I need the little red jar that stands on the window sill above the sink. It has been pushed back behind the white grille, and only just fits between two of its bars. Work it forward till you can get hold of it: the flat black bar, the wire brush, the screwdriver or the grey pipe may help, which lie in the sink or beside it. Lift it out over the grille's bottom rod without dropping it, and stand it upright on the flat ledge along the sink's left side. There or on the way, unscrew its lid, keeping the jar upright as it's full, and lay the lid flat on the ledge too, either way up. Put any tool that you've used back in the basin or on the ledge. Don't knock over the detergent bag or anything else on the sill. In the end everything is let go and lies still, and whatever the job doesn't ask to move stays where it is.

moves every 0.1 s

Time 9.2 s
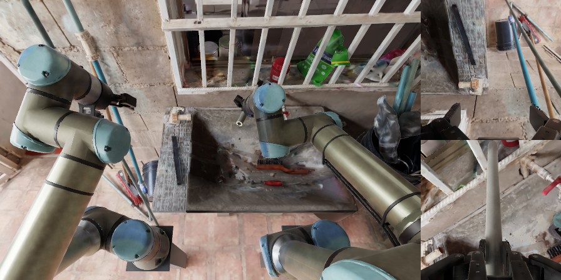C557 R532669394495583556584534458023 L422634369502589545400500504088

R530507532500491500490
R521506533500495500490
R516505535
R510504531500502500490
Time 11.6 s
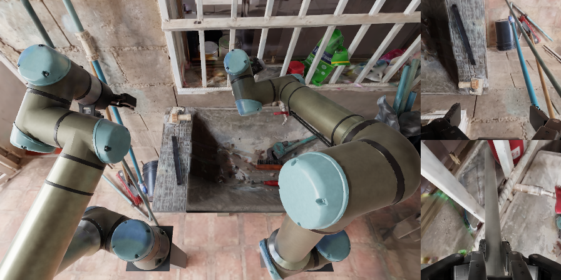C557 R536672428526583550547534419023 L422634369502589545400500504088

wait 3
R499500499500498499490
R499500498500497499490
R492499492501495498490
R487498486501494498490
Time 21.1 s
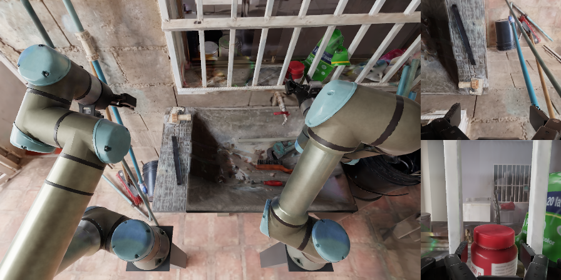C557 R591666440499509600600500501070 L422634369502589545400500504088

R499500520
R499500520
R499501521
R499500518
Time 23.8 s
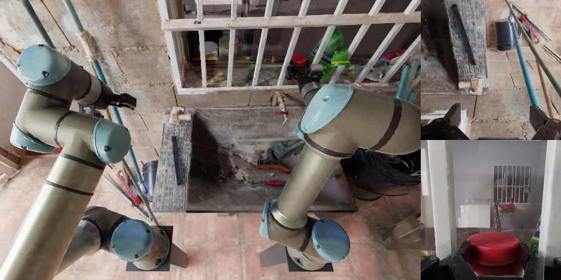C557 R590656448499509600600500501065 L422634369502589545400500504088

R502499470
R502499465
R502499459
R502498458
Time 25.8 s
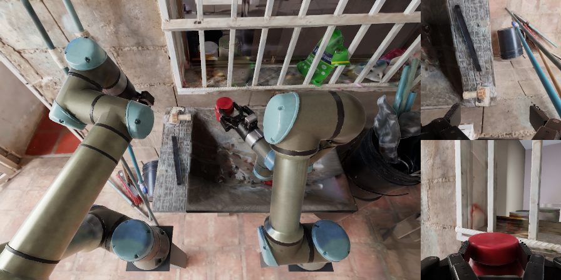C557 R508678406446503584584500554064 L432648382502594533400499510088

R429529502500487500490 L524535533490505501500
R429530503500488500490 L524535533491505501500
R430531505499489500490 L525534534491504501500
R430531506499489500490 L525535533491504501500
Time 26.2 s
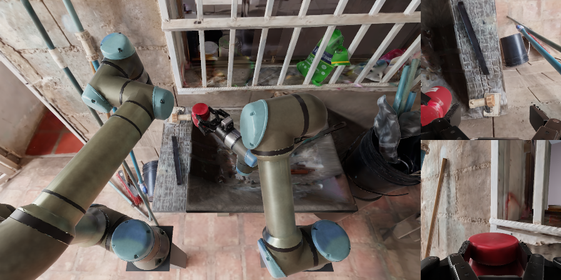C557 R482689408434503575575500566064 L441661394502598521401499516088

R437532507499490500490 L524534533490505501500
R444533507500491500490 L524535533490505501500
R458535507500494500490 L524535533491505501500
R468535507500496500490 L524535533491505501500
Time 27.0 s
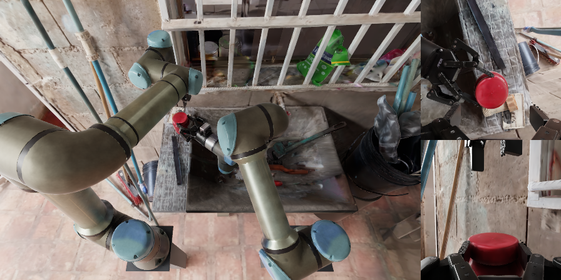C557 R460710413426503567567500574064 L456683414500600501403500525088

R500511500 L504506505
R500509500 L503503503
R500505500 L500500501
R500504500
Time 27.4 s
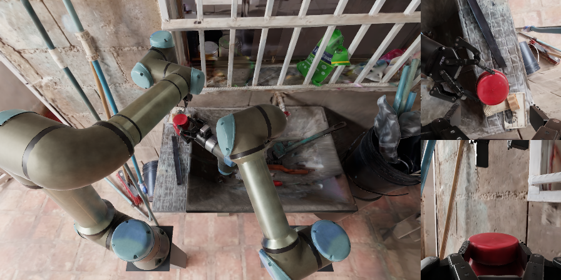C557 R460712413426503567567500574064 L457684415500600500403500526088

R500502500500500500523
R500501500500500500523
R500501500500500500523
R500501501500500500516
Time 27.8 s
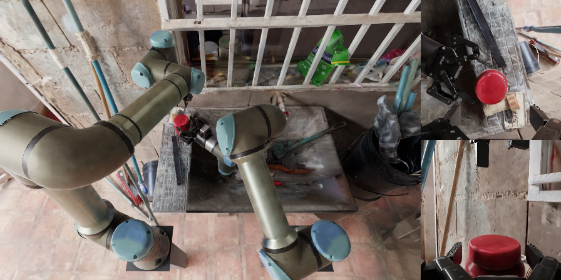C557 R460712413426503567567500574085 L457684415500600500403500526088

hold
hold
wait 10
R501504499498500498500 L500503499
R501508498497500496500 L500506499
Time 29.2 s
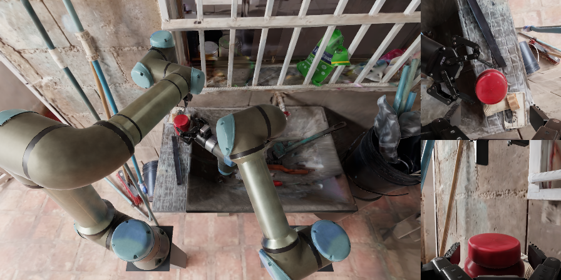C557 R460714413426505567567500574087 L457684415500600500403500526088

R502517498494500493500 L501513499
R502522498493500491500 L501519499
R500525500493500491500 L502523498
R497523502494500492500 L502523498
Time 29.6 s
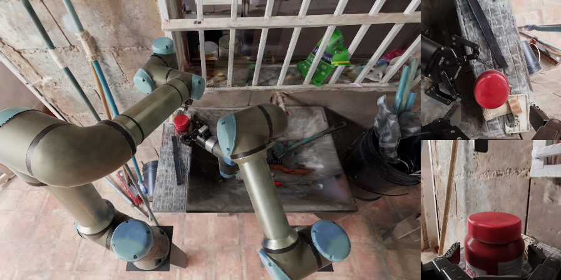C557 R460722413427518566567500574087 L457691415500600500403500526088

R492516506496500496500 L502523498
R489512509498500498500 L502523498
R489505509 L502523497
R490504507 L502523497
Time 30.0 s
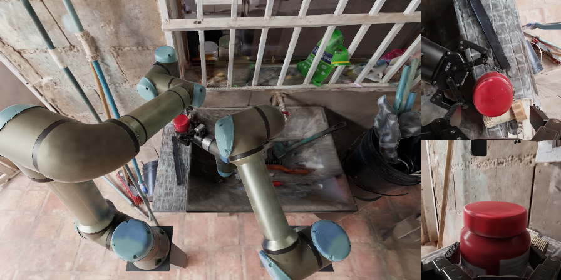C557 R457726416428522565567500574087 L458699415500600500403500526088

R494501504500500499460 L501518498
R497501502500500499460 L501512499
R500500500500500500460 L501505499
R500500500500500500460 L501503499
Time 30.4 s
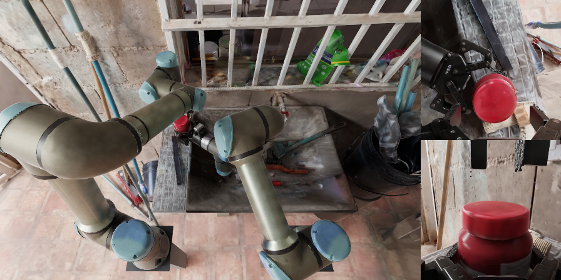C557 R456726417428523565567500574083 L458702414500600500403500526088

R500500499500500500460
R500500500500500500460
hold
L501505499
L500509500
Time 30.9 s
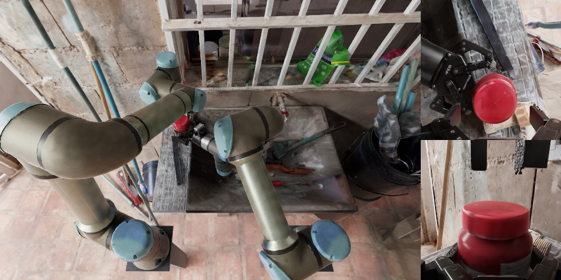C557 R456726417428523565567500574083 L458703414500600500403500526088

L500518500
L499523500
L499526500
L499525500
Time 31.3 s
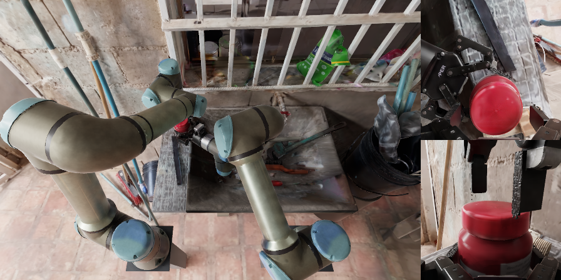C557 R456726417428523565567500574083 L458711414500600500403500526088

L499519500
L499513500
L499505500
L499503500
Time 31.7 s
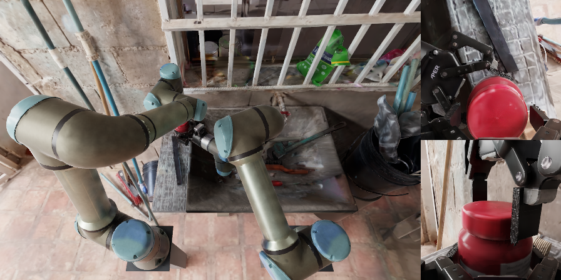C557 R456726417428523565567500574084 L458716414500600500403500526088

L499501499499500500460
L499501500499500500460
L500500500500500499460
L501500500500500499460
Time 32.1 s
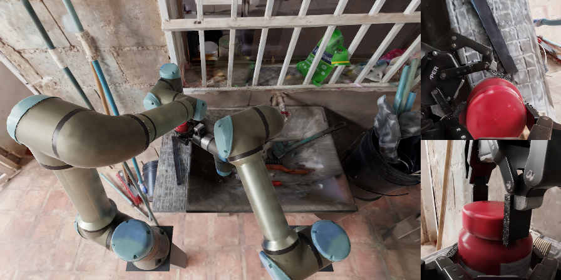C557 R456726417428523565567500574084 L458716414500600500403500526074

L501500500500500499460
L501500500500500500460
hold
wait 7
L501500500500492500490
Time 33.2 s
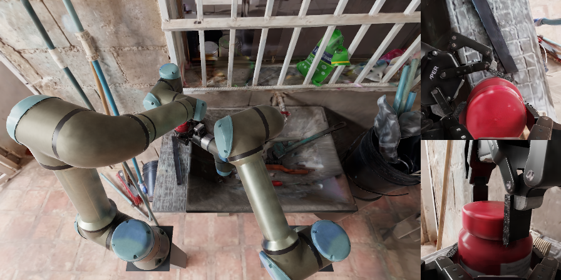C557 R456726417428523565567500574084 L458716414500600500403500525074

L501500500500484500490
L501500500500470500490
L501500500500462500490
L500499500500449500490
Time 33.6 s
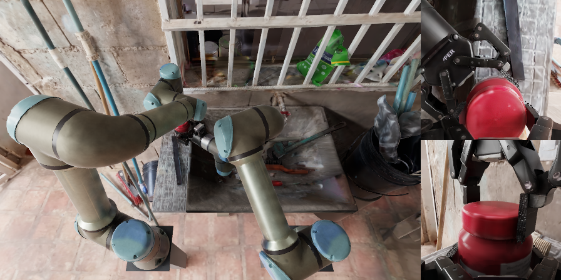C557 R456726417428522565567500574084 L458716414500600500401500487074

L500499500500441500490
L500499500500435500490
L500499500500435500490
L500499500500435500490
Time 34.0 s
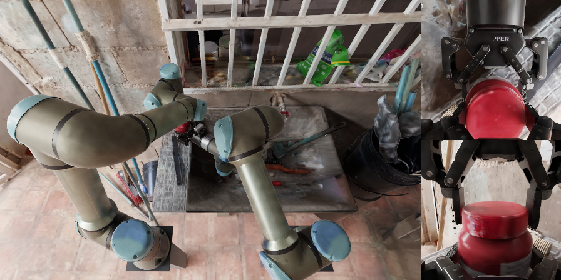C557 R456726417428522565567500574084 L458716414500600499441500419074

L499499500500435500490
L499499500500435500490
L499499500500435500490
L500497500500451500490
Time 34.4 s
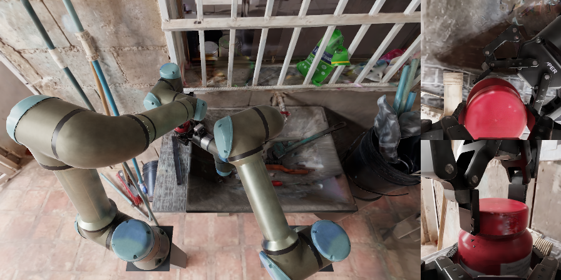C557 R456726416427522565567500574084 L458715414501600500518500402075

L499497499500466501490
L499498499499486501490
L499498499500494500490
hold
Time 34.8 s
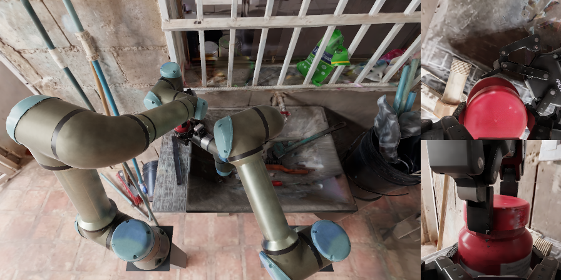C557 R456726416428522565567500574084 L458714415500600500538500408075

hold
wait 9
L499498498
L499495498
L499488495
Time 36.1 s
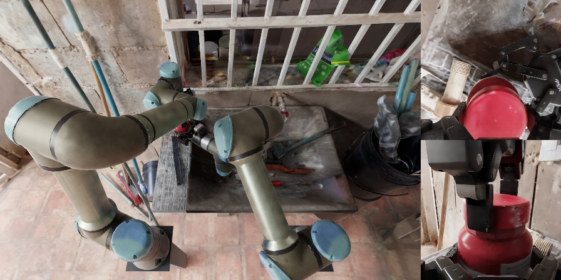C557 R456726416427522565567500574084 L458713414501600501538500408075

L498481492
R501500501500501500514 L496479477
L495481466
R501500498 L493489448
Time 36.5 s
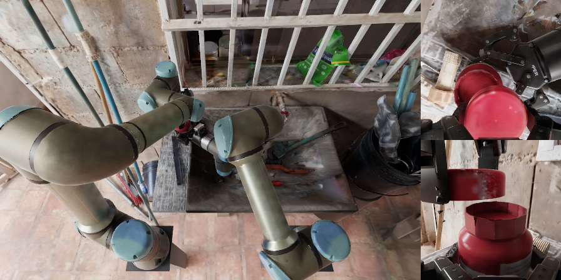C557 R456726417428522566568500574086 L456707405500600500538500408075

R502500495 L491495438
R510499489 L490503430
R517497485 L490506430
R529491480 L490513430
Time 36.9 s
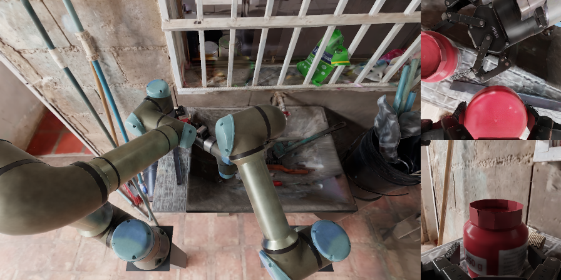C557 R460726413428523566568500574087 L452708380500600500538500408075

R537486479 L490516431
R547478480 L490520432
R552473483 L490521432
R553471486 L491523438
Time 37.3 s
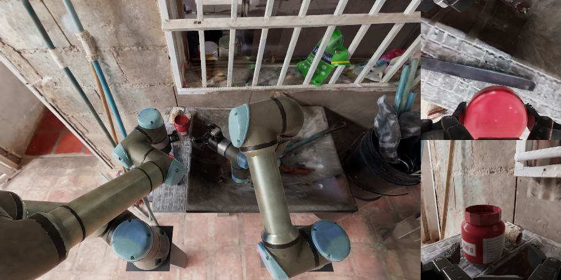C557 R477719406428523566568500574087 L447716355500600500538500408075

R551472487 L492524444
R537479490 L494527456
R526485493 L495530463
R511493496 L497530477
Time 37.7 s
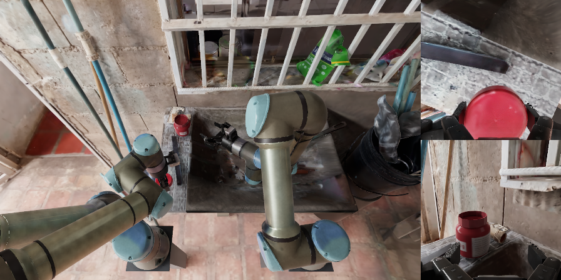C557 R490712402428522566568500574087 L444726339501600500538500408075

R505496498 L498529486
L500522496
L500518498
L500510500
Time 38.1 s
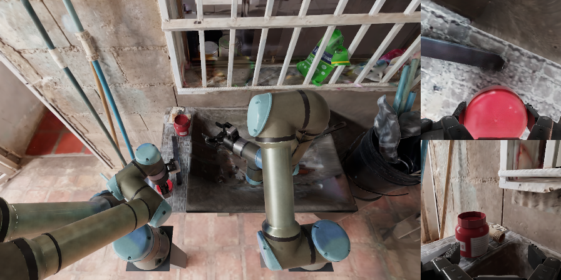C557 R491711402428522566568500574087 L444734337501600500538500408075

L500507500
L500502501500500500514
L500501501500500500513
L500500500500500500514
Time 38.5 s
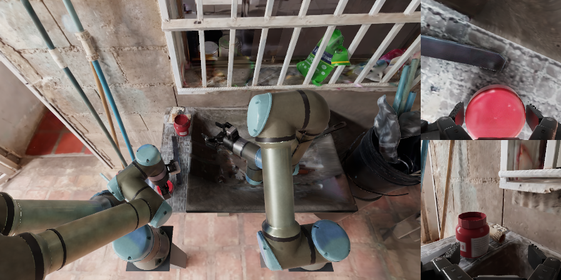C557 R491711402428522566567500574087 L443735337501600500538500408084

L501500500500500500507
hold
hold
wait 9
L500496500
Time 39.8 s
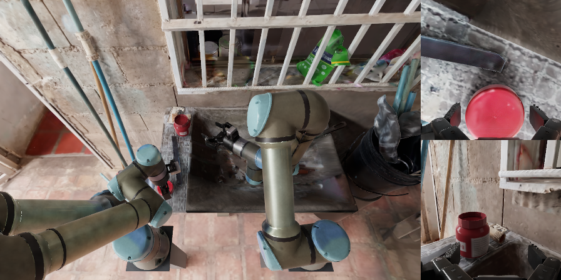C557 R491711402428522566567500574087 L444735337500600500538500408088

L500493500
L499482501
L498474501
L496463503
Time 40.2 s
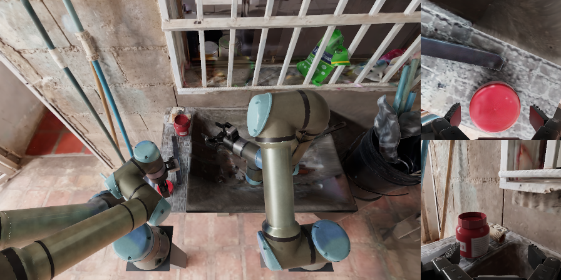C557 R491711402428522566567500574087 L443728337500600500538500408088

L493459503
L489451506
L486446506
L486446507
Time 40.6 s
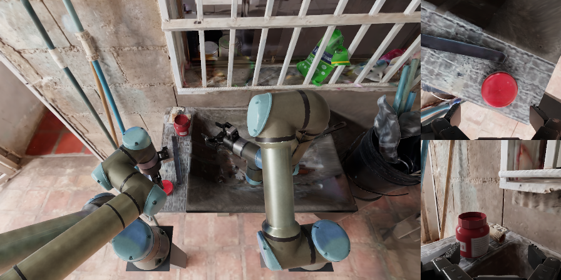C557 R491711402428522566567500574087 L440710339500600500538500408088

L487450506
L491465505
L493476503
L497490501
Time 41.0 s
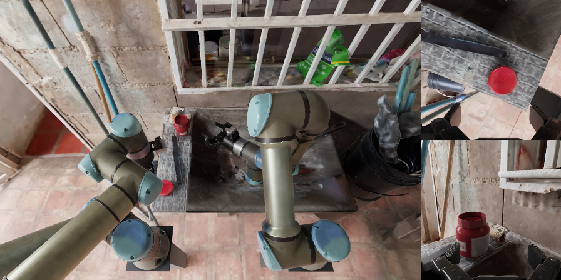C557 R491711402428522566567500574087 L436698341500600500538500408088

L498495500
hold
hold
hold
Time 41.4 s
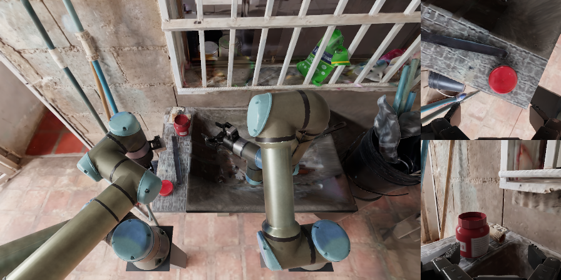C557 R491711402428522566567500574087 L436697341501600500538500408088

hold
hold
hold
hold
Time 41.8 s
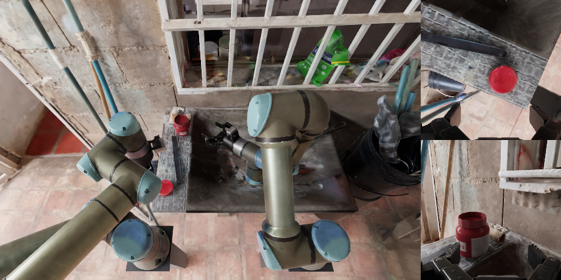C557 R491711402428522566567500574087 L436697341501600500538500408088

hold
hold
hold
hold
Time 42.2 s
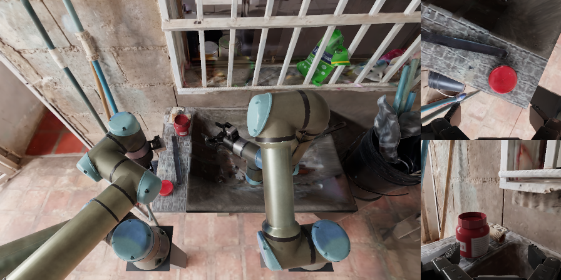C557 R491711402428522566567500574087 L436697341501600500538500408088

done
